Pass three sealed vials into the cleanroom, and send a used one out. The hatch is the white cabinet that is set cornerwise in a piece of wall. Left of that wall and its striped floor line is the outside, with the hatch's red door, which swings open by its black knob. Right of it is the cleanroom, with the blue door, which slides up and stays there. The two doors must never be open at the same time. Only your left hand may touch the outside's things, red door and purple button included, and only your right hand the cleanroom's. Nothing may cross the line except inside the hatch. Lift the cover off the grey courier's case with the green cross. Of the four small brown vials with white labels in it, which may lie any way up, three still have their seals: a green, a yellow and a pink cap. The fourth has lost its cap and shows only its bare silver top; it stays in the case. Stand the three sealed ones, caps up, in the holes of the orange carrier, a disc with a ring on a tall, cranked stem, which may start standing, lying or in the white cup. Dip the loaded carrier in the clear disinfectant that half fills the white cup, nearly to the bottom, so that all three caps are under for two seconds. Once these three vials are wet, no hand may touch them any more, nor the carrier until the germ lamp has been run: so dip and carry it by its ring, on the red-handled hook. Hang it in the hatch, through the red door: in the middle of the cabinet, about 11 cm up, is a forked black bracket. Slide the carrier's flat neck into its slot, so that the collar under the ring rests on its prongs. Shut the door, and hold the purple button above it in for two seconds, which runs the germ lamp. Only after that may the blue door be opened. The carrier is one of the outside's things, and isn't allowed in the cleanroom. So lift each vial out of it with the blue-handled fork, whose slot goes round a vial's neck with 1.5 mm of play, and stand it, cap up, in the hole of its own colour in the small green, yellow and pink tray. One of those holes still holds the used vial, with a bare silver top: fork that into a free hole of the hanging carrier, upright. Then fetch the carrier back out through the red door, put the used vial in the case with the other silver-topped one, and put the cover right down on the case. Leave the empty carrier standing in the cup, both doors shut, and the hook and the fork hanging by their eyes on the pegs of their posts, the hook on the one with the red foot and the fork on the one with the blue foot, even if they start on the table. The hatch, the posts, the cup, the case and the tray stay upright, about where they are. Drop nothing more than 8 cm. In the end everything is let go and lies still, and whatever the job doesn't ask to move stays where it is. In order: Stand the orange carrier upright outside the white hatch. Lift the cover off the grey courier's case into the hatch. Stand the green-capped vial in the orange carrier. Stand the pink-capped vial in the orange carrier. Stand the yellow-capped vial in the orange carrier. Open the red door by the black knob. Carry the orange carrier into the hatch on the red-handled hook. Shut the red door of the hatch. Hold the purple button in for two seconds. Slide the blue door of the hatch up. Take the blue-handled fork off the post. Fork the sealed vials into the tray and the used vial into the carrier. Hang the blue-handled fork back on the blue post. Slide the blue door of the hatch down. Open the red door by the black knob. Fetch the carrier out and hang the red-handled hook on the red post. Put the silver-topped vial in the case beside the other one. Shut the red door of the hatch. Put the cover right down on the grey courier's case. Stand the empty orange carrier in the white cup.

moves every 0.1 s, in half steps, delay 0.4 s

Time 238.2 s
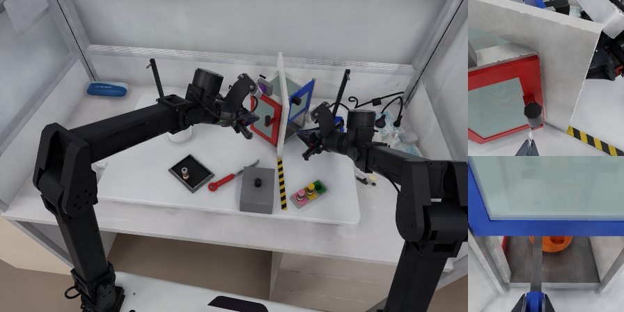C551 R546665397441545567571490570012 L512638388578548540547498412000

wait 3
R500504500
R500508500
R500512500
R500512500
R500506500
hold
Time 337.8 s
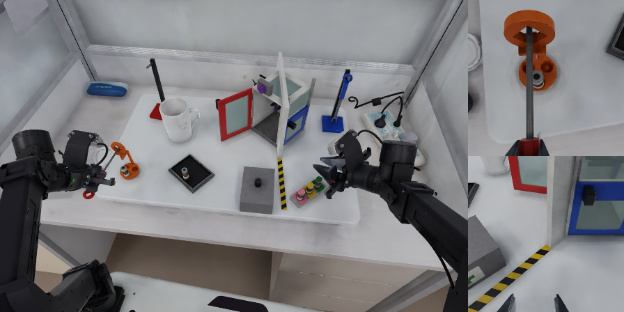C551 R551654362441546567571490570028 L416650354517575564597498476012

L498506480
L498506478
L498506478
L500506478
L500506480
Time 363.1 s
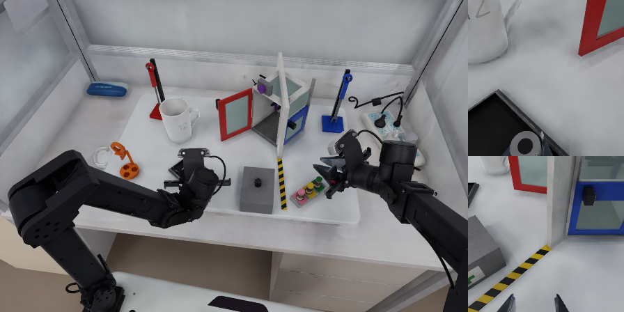C551 R551654362441546567571490570028 L474671374500538592600498501015

hold
hold
hold
hold
L501476482
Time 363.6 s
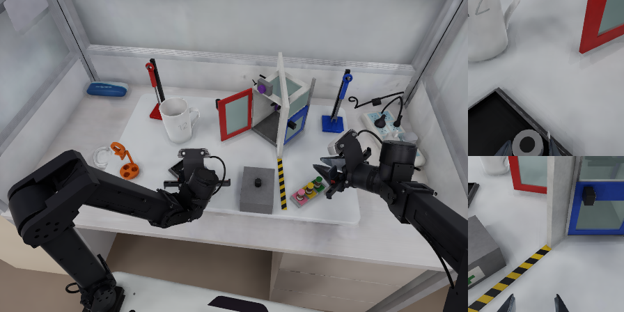C551 R551654362441546567571490570028 L474671374500539592600499501025

L499454462
L491434463500514502500
L482430471499526504500
L484432479497538507500
L487438482496542511500
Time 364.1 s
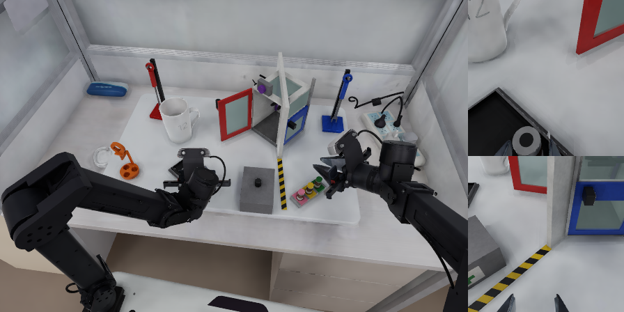C551 R551654362441546567571490570028 L475668372501539592600498500025

L491442485496544513500
L494442491498546511500
L496448501498546509500
L501454506498546509500
L505464517498546509500
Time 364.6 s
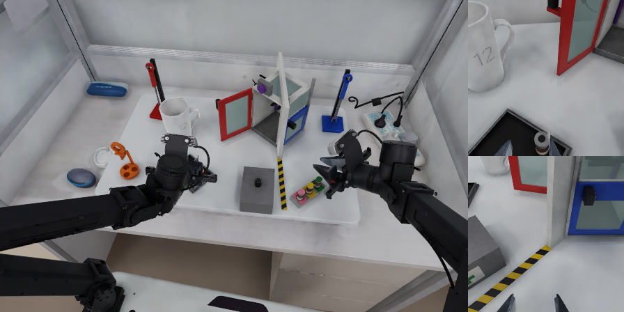C551 R551654362441546567571490570028 L471649366522539589597496478025

L507470525497548507500
L511480539499548506500
L515486546499548506500
L514494556501548506500
L515498560501548504500
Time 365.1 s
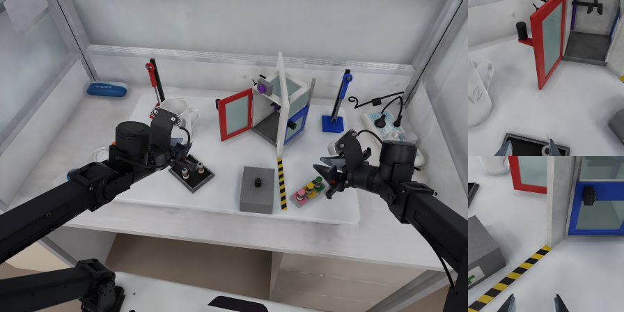C551 R551654362441546567571490570028 L469636369551542575583499444025

L517502562501548504500
L519502562501548504500
L521506559500548502500
L521510557498548502500
L524512551498546502500
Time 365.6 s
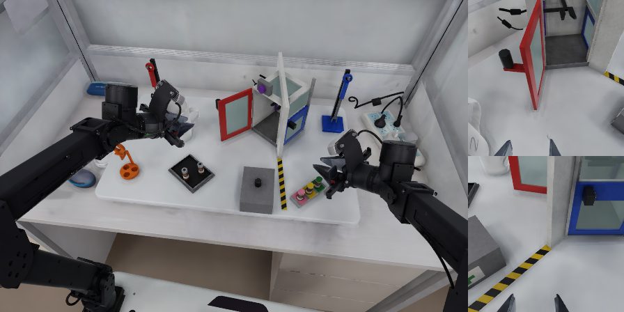C551 R551654362441546567571490570028 L469634383569545556563499422025

L521512539498538500500
L519512525498532500500
L512506510498520498500
L511506506498518498500
L512502512499518496500
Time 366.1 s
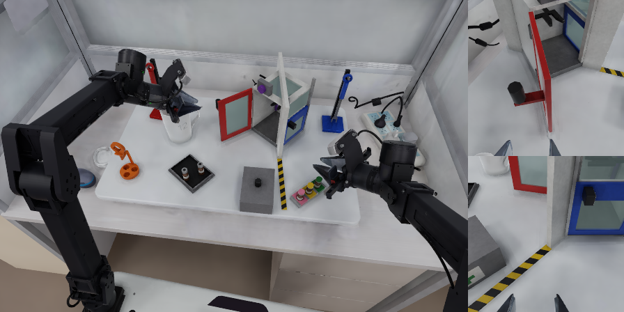C551 R551654362441546567571490570028 L472636400583548530534500406025

L510506512497516496500
L509506506498514498500
L509502506498514498500
L509502506497514496500
L509504502497512496500
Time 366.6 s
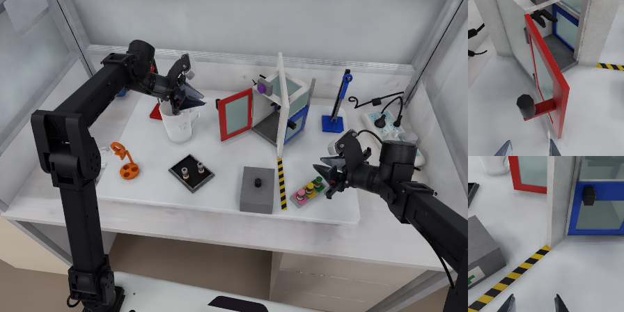C551 R551654362441546567571490570028 L474637406585549517520500402025

L509504502497512496500
L508500501497508496500
L507500493497506494500
L505498493497504494500
L505498495497504494500
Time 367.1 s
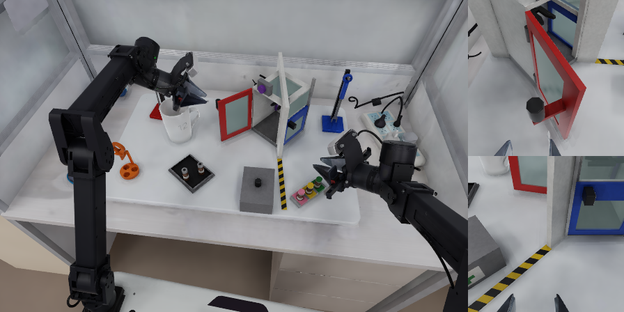C551 R551654362441546567571490570028 L475638410586550510512500401025

L505498495
L505498495
L503498495
hold
hold
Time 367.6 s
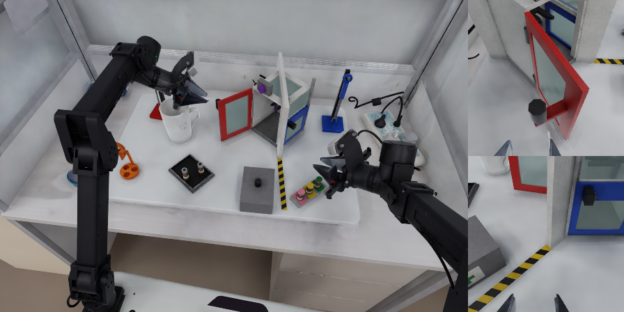C551 R551654362441546567571490570028 L476639409586550508510499401025

hold
hold
L514510501500500500507
L527518503500500500507
L529516505
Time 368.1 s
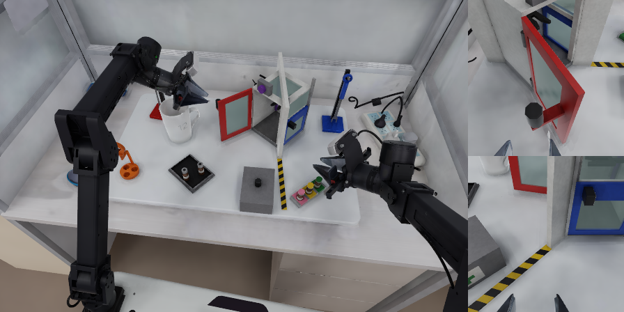C551 R551654362441546567571490570028 L476638409587548507509498400025

L523510506
L516508507
L514506508505498503500
L511504506
L509504506
L509506506
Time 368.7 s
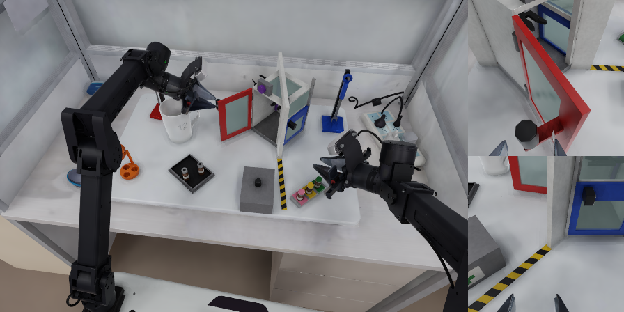C551 R551654362441546567571490570028 L482643409588547505507497400031

L509508506
L509508506
L505504505
L501500506
L497500507
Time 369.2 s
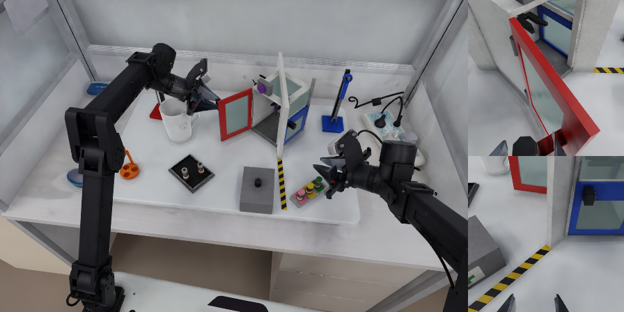C551 R551654362441546567571490570028 L485644409588547505507498400031

L497498507
L497498507
L497498507
L499498504
L498498502
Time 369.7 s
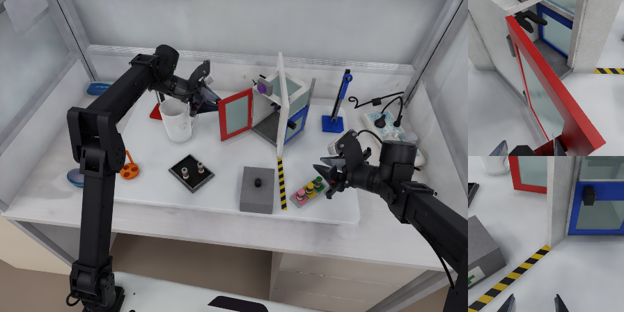C551 R551654362441546567571490570028 L486645409588548505507498400031

hold
hold
L500498500500500500469
L500498500500500500469
L500498500500500500483
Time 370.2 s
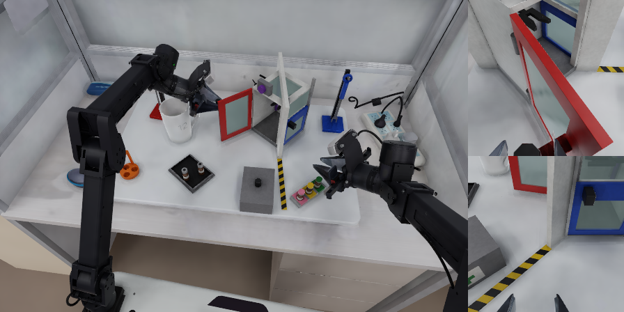C551 R551654362441546567571490570028 L486645410587549506508499400031

L500498500500500500486
L500498500500500500486
L500498500500500500486
hold
hold
